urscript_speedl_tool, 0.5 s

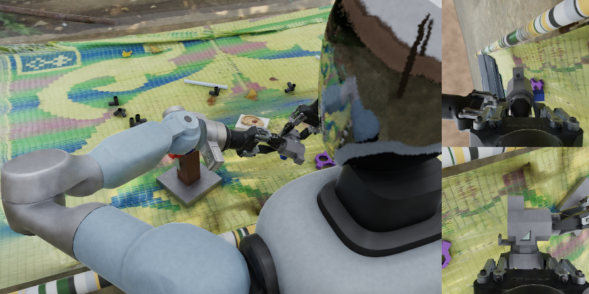R 189 742 884, -48 86 18, -87 -48 -5, 43. L 150 723 830, 84 42 35, -48 87 8, 39. Camera 883, 0 66 75, 100 0 0

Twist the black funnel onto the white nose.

speedl(in_tool([0.003, 0.001, 0.000, 0.00, 0.00, 0.00]), a=5) # right
rq_move(255) # right
speedl(in_tool([-0.004, 0.005, -0.060, 0.00, -0.02, -0.01]), a=5) # left
rq_move(159) # left
